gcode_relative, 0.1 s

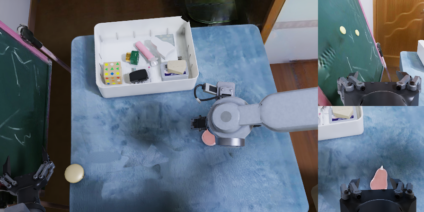R 406 -277 75, 30 -15 -94, -46 -89 -1, 73. L 535 219 132, 94 -13 -30, -14 -99 0, 90. Camera 127 22 1016, 39 -19 -90, -44 -90 0

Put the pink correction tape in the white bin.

T1 G91 G1 X-1.9 Y-0.4 Z-2.5 A0.1 B0.1 C-0.1 S73.7
